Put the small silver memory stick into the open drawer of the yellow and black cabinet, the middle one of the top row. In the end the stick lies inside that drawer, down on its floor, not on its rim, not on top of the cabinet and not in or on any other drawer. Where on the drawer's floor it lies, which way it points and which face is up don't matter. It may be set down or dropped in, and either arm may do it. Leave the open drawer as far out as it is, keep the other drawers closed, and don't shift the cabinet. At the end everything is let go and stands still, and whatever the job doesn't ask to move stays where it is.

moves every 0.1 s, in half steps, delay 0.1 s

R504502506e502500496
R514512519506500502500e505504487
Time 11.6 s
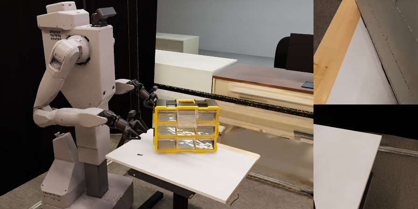C520 R480685633590532469467501406089e333680689 L501689755575561474467500405089e358672802

R530524543514500503500e510506476
R544538566519498506500e516510461
R548554584521496511500e519512449
R541570601521496517500e520510441
R527584613520494525500e523510434
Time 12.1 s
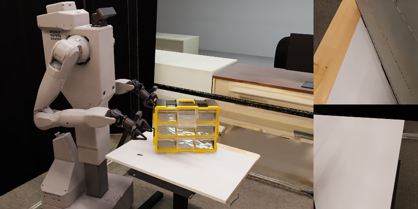C520 R489695651587542476467516407089e335681682 L501689755575561474467500405089e358672802

R509598620517492533500e522508429
R487608618512490539500e524506426
R464614609506488543500e522502425
R444614596499486545500e521500428
R429608575493486545500e519496432
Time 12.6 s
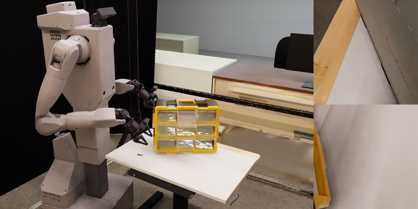C520 R481724686566575491470515406089e340682666 L501689755575561474467500405089e358672802

R424596553490488541500e516496440
R429578531488490534500e515494448
R445558514489492526500e510494459
R465536501492494514500e507496473
R488516493496498505500e503498486
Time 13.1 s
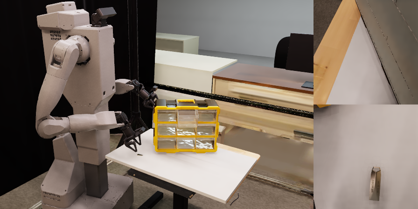C520 R466739695548587491476503403089e343682657 L501689755575561474467500405089e358672802

R499504493
R500502494
R500502494
R500502494
R500502494
R500502494
R500500496
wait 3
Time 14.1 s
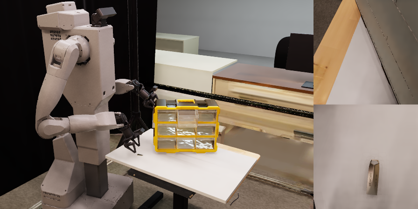C520 R466739695547587490476502403089e343681656 L501689755575561474467500405089e358672802

hold
R503506497500500500460
R508510497500502500460
R509514495499504502464e495506539
R510512496500506500485e492508551
R506512507502506501500
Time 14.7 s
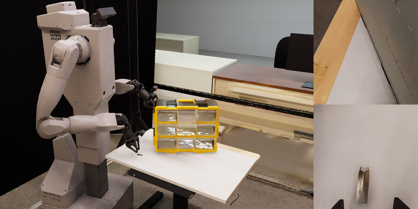C520 R469741690547587485471500404039e343682659 L501689755575561474467500405089e358672802

R501516518
R503516508502502501500
R507514499501504498500e493504545
R510512497501506498500e493506553
R504514506504506502500
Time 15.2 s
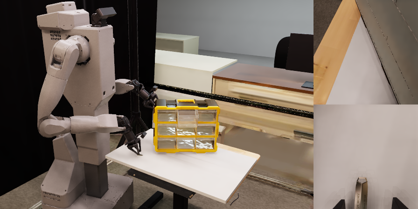C520 R471744689547587484468500405039e343683666 L501689755575561474467500405089e358672802

R500512517
R504510506e502502520
R506510502e503502525
R507510503
R501512507
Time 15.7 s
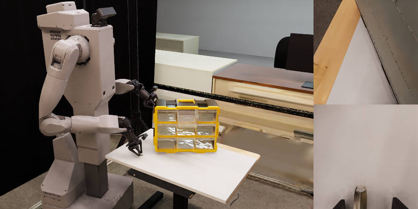C520 R471747691546587486468501405039e343684671 L501689755575561474467500405089e358672802

R500512504
R500512504
R500500500
R500500500
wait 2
R501502503500500500469
R499504502500500500469
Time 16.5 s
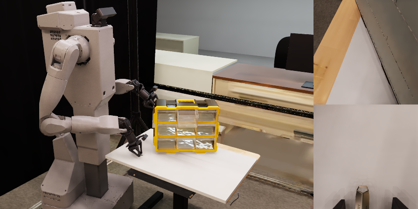C520 R472747692547587487469502405019e343684672 L501689755575561474467500405089e358672802

R497504501500500500481
R498504499e497500512
Re497500512
hold
R497502503
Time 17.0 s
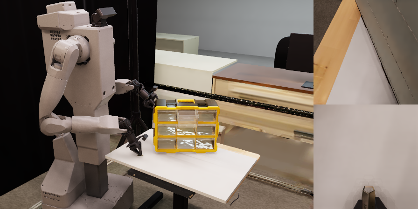C520 R472747690547587485468501405010e343684672 L501689755575561474467500405089e358672802

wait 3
R498486488500500500495
R499472476500498500506
R502454462499488497500
R507440451498478495500
R512432440497472492500
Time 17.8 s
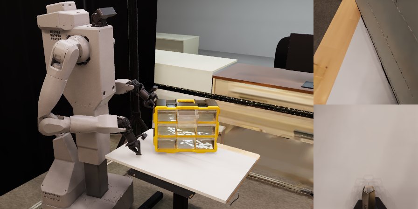C520 R470742687547588491477502403010e341682665 L501689755575561474467500405089e358672802

R516426435496472490500
R518422440496470490500
R518422445497470490500e522456351
R519422447497470490500e533444341
R522418446497468490500e542430334
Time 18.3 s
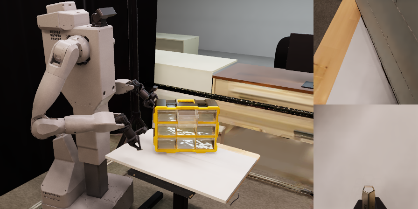C520 R473728674552585501499502400010e343675639 L501689755575561474467500405089e358672802

R525408450497464490500e545416331
R530398443498460488500e552402329
R536388439498458488500e559388330
R538382438498456488500e561376335
R541378441498454488500e563368344
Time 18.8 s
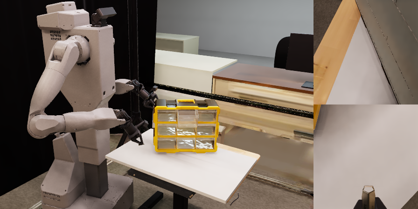C520 R476714668554583515522503403010e350661613 L501689755575561474467500405089e358672802

R545372443499452487500e565364358
R548374446499454487500e561368376
R549376449500454489500e558376394
R551380454500456489500e558386411
R553380459500458489500e557396424
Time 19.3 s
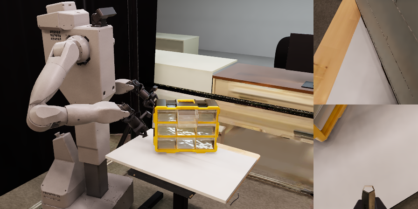C520 R482697662552580531546504411010e360644594 L501689755575561474467500405089e358672802

R556384463501458487500e556408437
R559388468501458487500e556418447
R562392469500460489500e560428458
R564396474502462490500e564440466
R567398480502462490500e567450473
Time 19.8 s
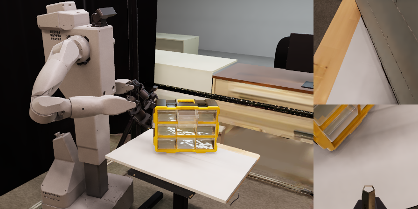C520 R491680659546576546567503426010e371631585 L501689755575561474467500405089e358672802

R569402485502462490500e573458480
R573408491502462490500e579468487
R577414497504464491500e585474494
R582420510504464491500e594484502
R585424515506464491500e601488507
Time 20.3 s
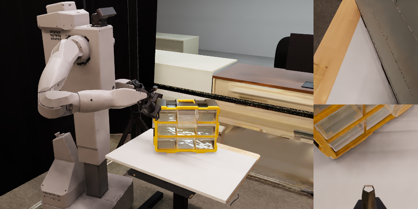C520 R501668658537574557582503443010e384626583 L501689755575561474467500405089e358672802

R590434524506464491500e610494517
R592442529506464491500e616496523
R594456539506466491500
R591468546506464491500
R590484550505466493500
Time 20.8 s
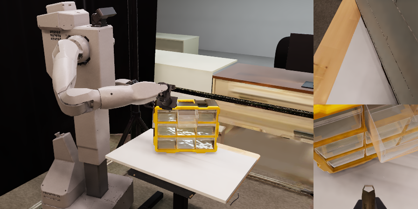C520 R521658664520569570595502470010e408626589 L501689755575561474467500405089e358672802

R588492553506470496500
R583502556504482495500
R581510557502492496500
R560514548
R546512540
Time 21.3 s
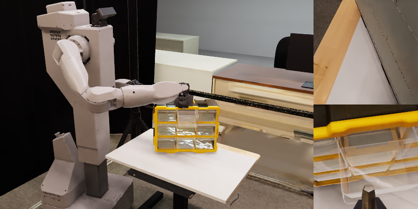C520 R540661676511567574599502484010e429627601 L501689755575561474467500405089e358672802

R525504523
R510498506
R503494499
R503494499
R503492499
R503492499
R501496498
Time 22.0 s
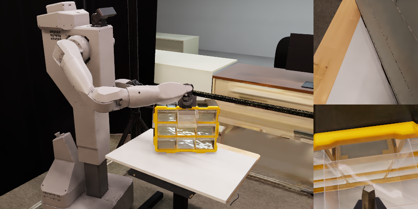C520 R542662678510567574599502484010e433628604 L501689755575561474467500405089e358672802

hold
hold
hold
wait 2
R506512526
R514524551
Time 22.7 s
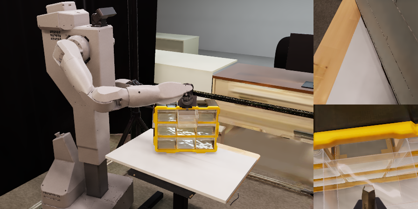C520 R543662678512567573599500483010e434629606 L501689755575561474467500405089e358672802

R514538560
R506554559
R502550533
R502540512
R503520499
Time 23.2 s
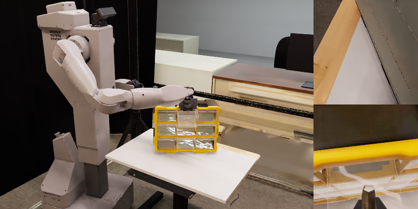C520 R544673688510567574599502485010e437632610 L501689755575561474467500405089e358672802

R503506499
hold
hold
hold
R501498503500502500524
R501498503500502500524
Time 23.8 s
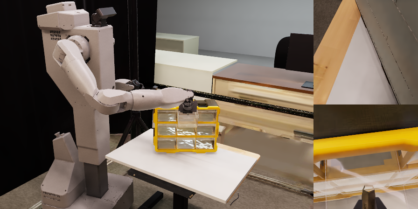C520 R544674687511567573599502484018e437633610 L501689755575561474467500405089e358672802

R500500500500500500516
hold
hold
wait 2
R499478493
R496458488
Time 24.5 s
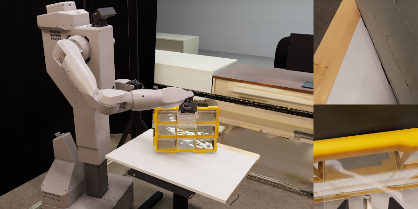C520 R544673687511567573599502484033e436632609 L501689755575561474467500405089e358672802

R495428464
R496406442
R497422434
R496446440
R496478468
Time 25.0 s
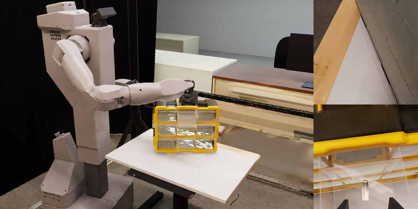C520 R544655675513567573598500483033e435626604 L501689755575561474467500405089e358672802

R493498491
R496504505
R495504507
R496502505
R496502505
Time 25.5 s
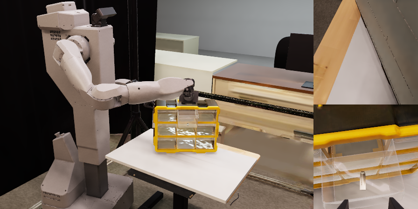C520 R544655674513567573598500483033e433625602 L501689755575561474467500405089e358672802

R498502504
hold
hold
hold
hold
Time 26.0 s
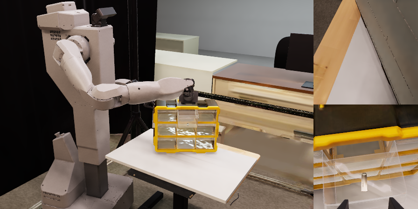C520 R543655674512567573599500483033e433625602 L501689755575561474467500405089e358672802

hold
hold
hold
hold
hold
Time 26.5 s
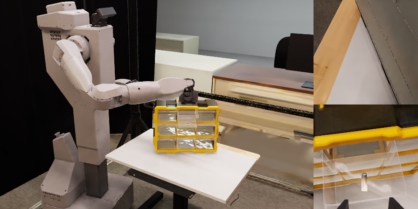C520 R543655674512567573599500483033e433625602 L501689755575561474467500405089e358672802

hold
hold
hold
hold
hold
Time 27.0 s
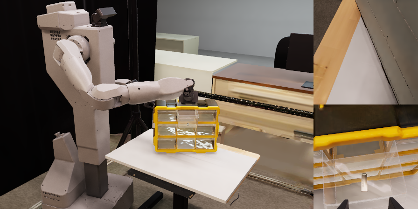C520 R543655674512567573599500483033e433625602 L501689755575561474467500405089e358672802

done
